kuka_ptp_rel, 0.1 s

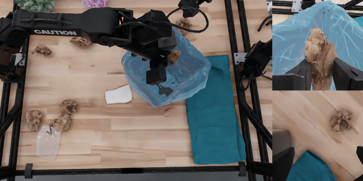R joints -37 87 82 -77 -7 9, 163 -215 208, -1 18 -98, 69 -71 -14, 78. L joints -2 122 124 -46 0 -4, -37 -120 253, -4 -70 -71, -100 0 5, 20. Camera -286 -10 875, 24 -1 -97, -2 -100 1

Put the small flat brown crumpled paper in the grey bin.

R: PTP_REL {A1 -0.74, A2 4.10, A3 0.54, A4 1.31, A5 1.64, A6 1.86}
R: GRIP(79.8)
L: PTP_REL {A1 -0.24, A2 1.45, A3 -0.13, A4 1.38, A5 -0.12, A6 0.90}
L: GRIP(0.0)
